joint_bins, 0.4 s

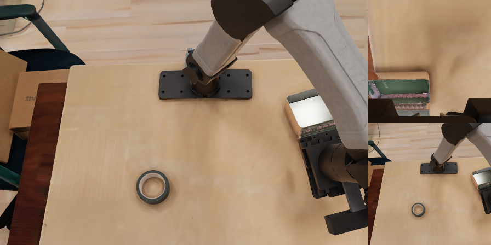R joints 42 112 81 -78 -8 24, 155 195 71, -33 -10 -94, 28 -96 0, 32. Camera 446 43 745, -43 -10 -90, -5 99 -9

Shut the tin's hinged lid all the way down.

125 164 140 119 119 117 108
